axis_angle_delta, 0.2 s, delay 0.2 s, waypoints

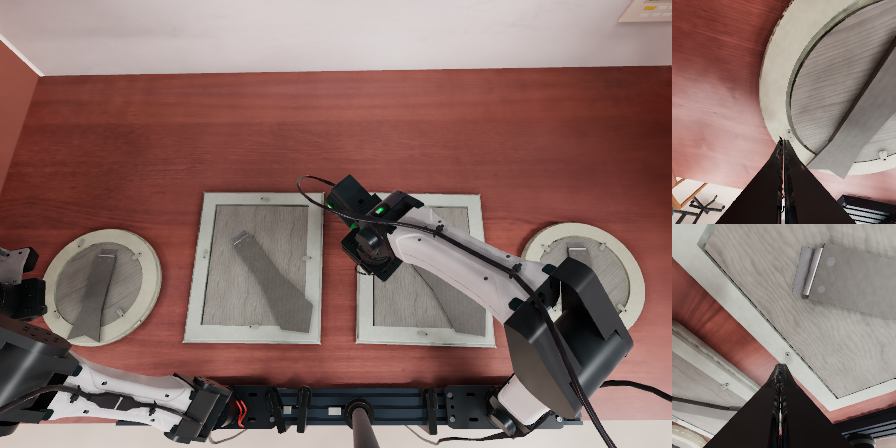R 261 -18 56, 5 5 -100, -67 -74 -7, 0. L 170 598 59, 2 6 -100, 21 -98 -5, 0. Camera 64 34 795, 34 1 -94, 0 -100 -2

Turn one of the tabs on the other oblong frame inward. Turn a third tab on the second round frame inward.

right position: -0.1 -0.1 -0.7; rotation: -0.94 -0.19 -0.29 0.4
left position: 0.0 -0.2 -0.7; rotation: 0.42 -0.87 0.25 0.3
